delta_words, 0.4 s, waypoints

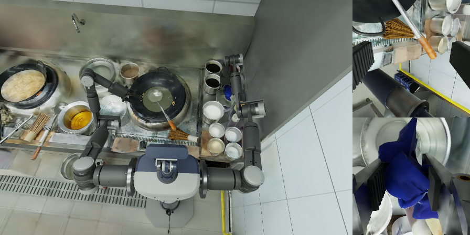R 406 1134 868, 26 96 9, 96 -26 2, 31. L -227 1012 671, 69 72 -4, 72 -69 -5, 73. Camera 1378, 2 88 48, 100 -2 0

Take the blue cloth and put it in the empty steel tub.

R right 33 down 107 away 9 tipaway 0 close 31 L right 0 tipaway 0 open 2
